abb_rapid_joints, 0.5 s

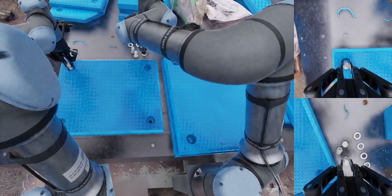R joints -63 -127 -83 -62 91 -40, 667 -79 40, -4 1 -100, 92 -39 -4, 28. L joints -75 -112 -103 -58 90 18, 584 296 62, -5 -2 -100, -6 -100 3, 25. Camera 61 6 753, 41 -9 -91, -10 -99 5
T_ROB_R: MoveAbsJ [-62.8,-126.9,-83.4,-61.8,91.2,-40.2], vmax, fine, tool0;
T_ROB_R: g_MoveTo 28.0;
T_ROB_L: MoveAbsJ [-75.0,-112.2,-102.7,-58.0,89.6,17.8], vmax, fine, tool0;
T_ROB_L: g_MoveTo 24.8;

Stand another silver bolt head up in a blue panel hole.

T_ROB_R: MoveAbsJ [-62.8,-127.1,-83.5,-61.4,91.2,-40.2], vmax, fine, tool0;
T_ROB_R: g_MoveTo 0.0;
T_ROB_L: MoveAbsJ [-75.0,-112.9,-103.3,-56.7,89.6,17.9], vmax, fine, tool0;
T_ROB_L: g_MoveTo 0.2;
